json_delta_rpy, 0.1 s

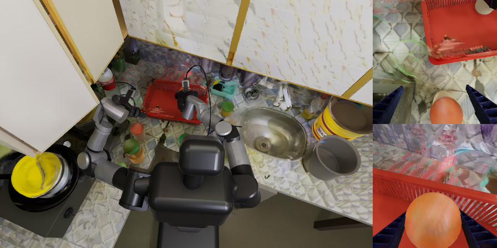R 673 59 87, 83 15 -53, 18 -98 0, 79. L 437 326 198, 54 -12 -83, -26 -97 -2, 103. Camera -193 20 1269, 47 1 -88, 5 -100 1

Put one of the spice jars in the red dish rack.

{"right": {"position": {"x": -0.1, "y": -0.3, "z": -1.3}, "grip": 0.38}}
